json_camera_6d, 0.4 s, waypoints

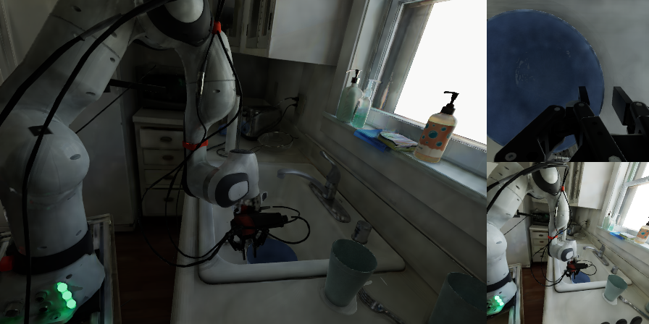R 18 296 761, 7 95 31, -97 13 -19, 31. Camera 479, 11 -90 -42
{"arm": {"position": [0.018, 0.296, 0.761], "rotation": [0.221, 0.287, -0.932, -0.973, 0.132, -0.190], "gripper": 0.031}}

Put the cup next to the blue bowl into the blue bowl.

{"arm": {"position": [0.074, 0.197, 0.636], "rotation": [0.300, 0.341, -0.891, -0.953, 0.156, -0.261], "gripper": 0.030}}
